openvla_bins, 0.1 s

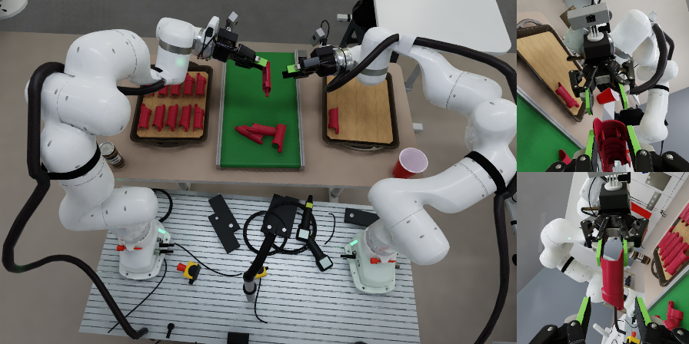R 99 -337 1090, -96 24 -17, -17 3 99, 57. L 12 -358 1075, 94 33 11, 11 1 -99, 37. Camera 1085, 1 -42 -91

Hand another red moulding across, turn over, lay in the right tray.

128 128 127 128 127 129 165 128 127 127 128 130 127 0
